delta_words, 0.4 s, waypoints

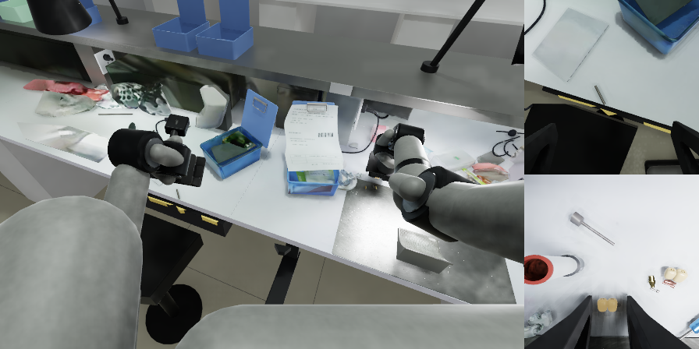R 370 592 569, 14 91 39, 93 1 -38, 28. L -203 445 444, -11 79 61, 98 18 -6, 89. Base. Camera 605, 0 72 70, 100 0 0

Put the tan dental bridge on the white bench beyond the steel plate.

R left 1 up 61 near 13 tipaway 0 open 30 L right 0 tipaway 0 B500500500
